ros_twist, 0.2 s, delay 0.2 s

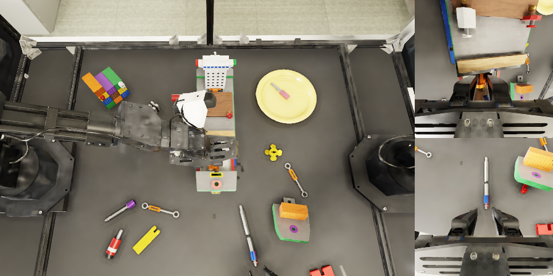R -233 -103 48, 60 15 -78, 21 -98 -2, 30. L 23 -8 83, 5 -33 -94, 1 -94 33, 13. Camera -119 9 684, 32 0 -95, -1 -100 -1

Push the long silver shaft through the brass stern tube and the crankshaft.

right_twist: {linear: {x: 0.013, y: -0.003, z: -0.038}, angular: {x: -0.01, y: -0.01, z: 0.02}}
right_gripper: {position: 0.030}
left_twist: {linear: {x: 0.000, y: 0.000, z: 0.000}, angular: {x: 0.00, y: 0.00, z: 0.00}}
left_gripper: {position: 0.000}
